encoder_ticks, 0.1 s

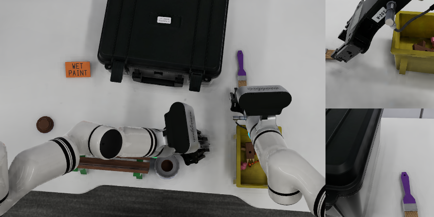R joints 33 104 -159 -64 -12 38 97, 436 -165 37, 66 9 -75, 14 -99 1, 39. L joints -48 -119 152 41 -103 -20 68, 307 -74 14, 15 -61 -78, -97 -25 0, 21. Camera 156 3 975, 23 2 -97, 10 -99 0
2424,3236,242,1319,1910,2475,3152,39,1501,690,3779,2512,875,1819,2818,21

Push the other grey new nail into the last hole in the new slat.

2424,3236,242,1319,1910,2475,3152,39,1501,692,3783,2513,876,1820,2816,22
